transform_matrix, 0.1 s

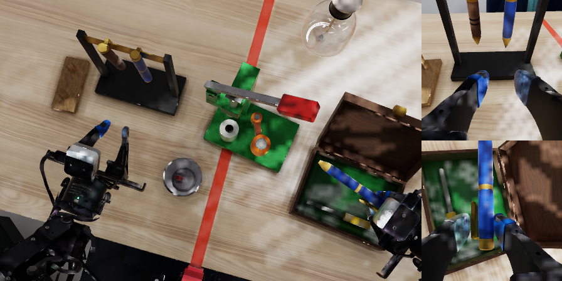R 268 -259 82, 43 54 -72, 90 -33 29, 24. L 275 181 85, 98 -6 -18, -6 -100 0, 27. Camera 135 -21 818, 21 6 -98, 27 -96 0
right matrix: 0.084 0.897 0.434 0.268 0.777 -0.332 0.535 -0.259 0.624 0.293 -0.725 0.082; gripper: 0.024
left matrix: 0.176 -0.058 0.983 0.275 -0.007 -0.998 -0.058 0.181 0.984 0.003 -0.176 0.085; gripper: 0.027

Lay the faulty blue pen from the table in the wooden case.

right matrix: 0.053 0.894 0.444 0.280 0.785 -0.312 0.535 -0.271 0.617 0.320 -0.719 0.082; gripper: 0.000
left matrix: 0.173 -0.065 0.983 0.275 -0.009 -0.998 -0.065 0.184 0.985 0.003 -0.173 0.086; gripper: 0.028
